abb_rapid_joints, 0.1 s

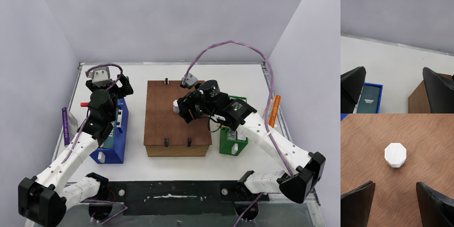R joints 42 74 74 -35 -3 -2, 275 -56 256, 58 57 -58, 70 -71 0, 59. L joints -23 61 47 15 -25 -12, 372 224 310, 100 5 0, 5 -98 21, 86. Camera -162 15 944, 51 -1 -86, -1 -100 0
T_ROB_R: MoveAbsJ [41.6,74.4,74.2,-35.5,-2.8,-2.1], vmax, fine, tool0;
T_ROB_R: g_MoveTo 59.1;
T_ROB_L: MoveAbsJ [-22.9,61.0,46.5,14.8,-25.4,-11.8], vmax, fine, tool0;
T_ROB_L: g_MoveTo 86.2;

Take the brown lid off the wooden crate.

T_ROB_R: MoveAbsJ [41.8,75.7,74.0,-33.9,-2.6,-1.8], vmax, fine, tool0;
T_ROB_R: g_MoveTo 60.2;
